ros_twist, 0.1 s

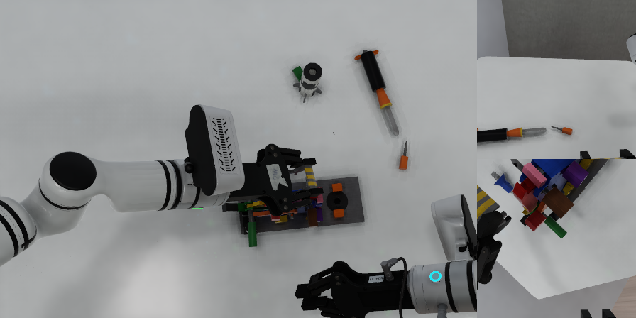R 175 -31 127, -1 87 -50, -70 -36 -61, 15. L 331 -42 141, 11 -84 -52, -99 -14 2, 34. Camera 168 60 929, 24 -1 -97, -6 -100 0

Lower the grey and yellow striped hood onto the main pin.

right_twist: {linear: {x: 0.000, y: 0.000, z: 0.000}, angular: {x: 0.00, y: 0.00, z: 0.00}}
right_gripper: {position: 0.014}
left_twist: {linear: {x: -0.035, y: -0.055, z: -0.044}, angular: {x: -0.05, y: -0.09, z: -0.17}}
left_gripper: {position: 0.000}
